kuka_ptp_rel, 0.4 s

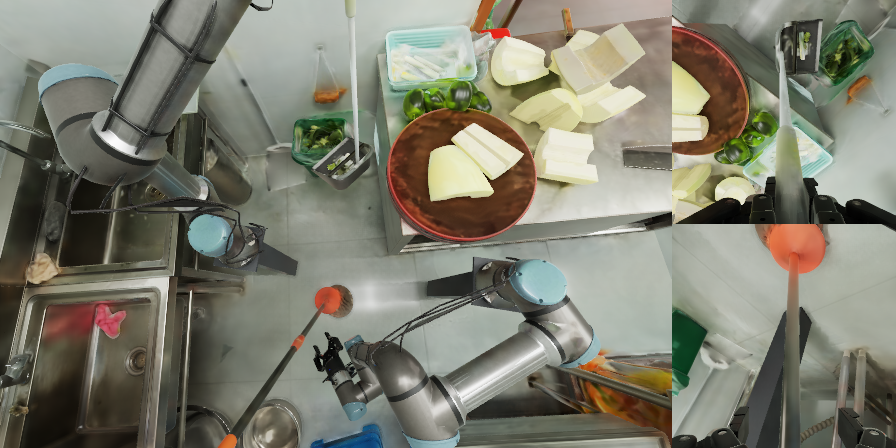R joints 216 -4 79 -178 -145 54, -313 135 -301, 59 59 -55, -80 53 -28, 75. L joints 40 -84 54 -85 -87 -10, 490 94 592, 32 -29 -90, 63 78 -2, 25. Camera -107 -1 984, 24 11 -97, 15 -99 -8

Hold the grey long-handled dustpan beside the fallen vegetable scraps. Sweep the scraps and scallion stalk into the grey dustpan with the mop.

R: GRIP(75.2)
L: PTP_REL {A1 5.74, A2 7.34, A3 -8.41, A4 0.37, A5 -2.15, A6 4.12}
L: GRIP(0.0)
